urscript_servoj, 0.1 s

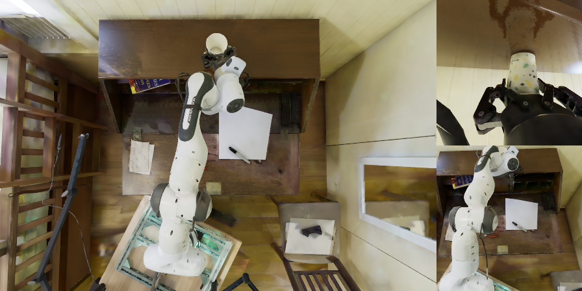R joints 19 41 -7 -68 69 152 -77, 881 256 321, 66 57 -50, -66 75 -1, 79. Camera 470 34 1458, 3 2 -100, 45 -89 0
servoj([0.3229, 0.7176, -0.1224, -1.1949, 1.2088, 2.6566, -1.3383])
rq_move(15)

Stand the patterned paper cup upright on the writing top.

servoj([0.3253, 0.6735, -0.1384, -1.2079, 1.1696, 2.6065, -1.2905])
rq_move(16)
